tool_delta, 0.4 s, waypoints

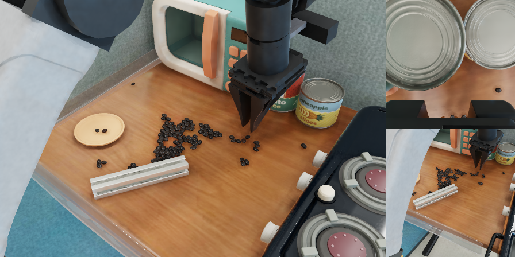R 84 365 445, 13 98 13, 68 1 -74, 15. Camera 393, 0 65 76, 100 1 0

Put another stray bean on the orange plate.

R488504524499492501499
